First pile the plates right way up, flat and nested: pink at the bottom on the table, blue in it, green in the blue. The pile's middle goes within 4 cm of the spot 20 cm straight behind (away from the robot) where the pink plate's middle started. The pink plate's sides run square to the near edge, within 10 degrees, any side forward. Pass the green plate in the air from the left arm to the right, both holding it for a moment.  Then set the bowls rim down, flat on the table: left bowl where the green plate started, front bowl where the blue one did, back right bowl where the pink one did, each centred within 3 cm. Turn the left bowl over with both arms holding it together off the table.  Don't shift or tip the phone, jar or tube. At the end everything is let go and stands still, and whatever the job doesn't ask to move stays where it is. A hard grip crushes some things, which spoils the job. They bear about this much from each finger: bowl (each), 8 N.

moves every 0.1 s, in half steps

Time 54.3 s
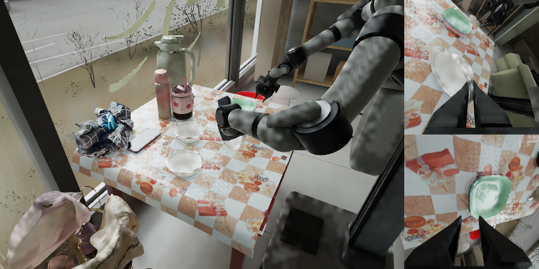C536 R568645521471595514415467540034e655550513 L538635447547553571582444488007e555565346

L512496503504480465500
L517494507504482463500
R474502485498490504500 L511498505504484469500
R448504468500482506500 L507500503503486476500
R430506454501476509500 L511498505503488477500
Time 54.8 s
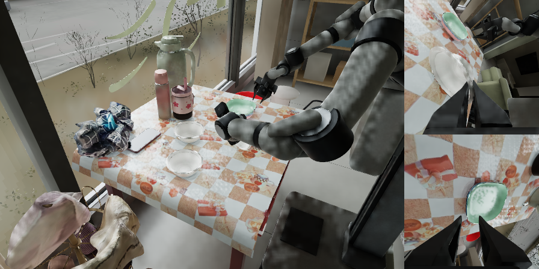C536 R563645518468594512412465534034e653551513 L543633448550536579564423495007e556569345

R453506468500484506500 L503502503501492487500
R455506473500484506500 L501504503501490487500
R445506471499482508500 L503500503501488481500
R432508461501478509500 L507500503502486475500
R454506464498484506500 L502504501500490485500
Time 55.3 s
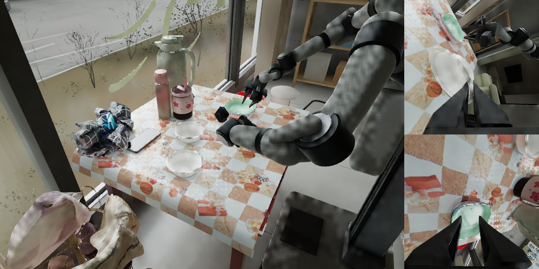C536 R550646510460591507411460520034e646557512 L546632449549527583551414498007e557571345

R457506467498484506500 L502504501501492487500
R447506470500482506500 L503502503501490481500
R432508461501478509500 L507504503501486477500
R453504461497484507500 L504506502499490487500
R455506467498484506500 L506504500501492487500
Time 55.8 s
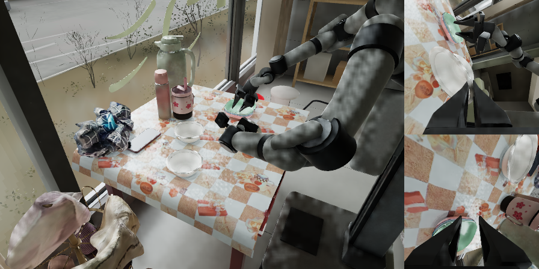C536 R538647503455589500411455507034e639562511 L547632450545519587538407501007e558573344

R447508470501482507500 L507502503503490482500
R432508459500478511500 L509504504503488477500
R456504460497484507500 L506508500500492485500
R454504464498484506500 L508508501500492485500
R446506469501482509500 L512506503500490478500
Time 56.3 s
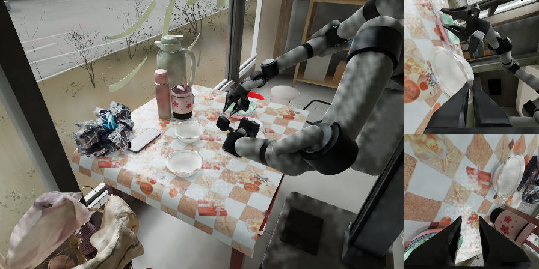C536 R528648496451587495413451495034e632567508 L549631451542510590525403500007e559575344

R435506463500480511500 L514510502501490477500
R454504460497484507500 L512512498500492485500
R462504467498488506500 L507510499498492488500
R465502479500488506500 L506508500498494488500
R467504485500490506500 L504508500500494489500
